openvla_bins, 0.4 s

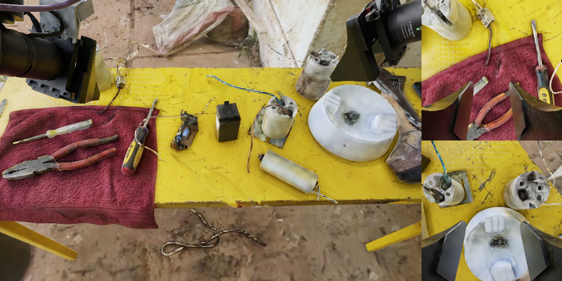R 244 -141 489, -57 0 82, 63 -64 44, 71. L -232 -95 492, 20 -12 97, 93 33 -15, 47. Camera 479, 3 -54 -84

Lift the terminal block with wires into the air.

128 128 128 128 128 128 209 144 106 136 149 113 87 135
